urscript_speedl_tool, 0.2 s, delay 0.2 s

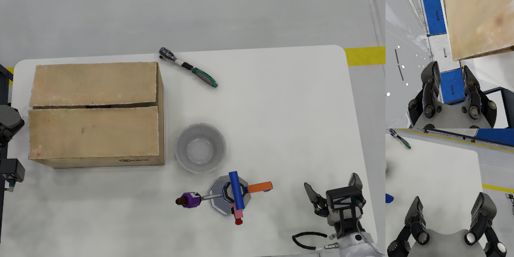R 337 878 95, -14 34 93, 98 -11 19, 109. L -404 774 221, 63 27 73, -18 96 -20, 51. Camera 970, 0 97 25, 100 0 0

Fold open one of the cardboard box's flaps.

speedl(in_tool([0.000, 0.000, 0.000, 0.00, 0.00, 0.00]), a=5) # right
rq_move(0) # right
speedl(in_tool([0.008, -0.074, 0.029, 0.00, 0.00, 0.00]), a=5) # left
rq_move(137) # left
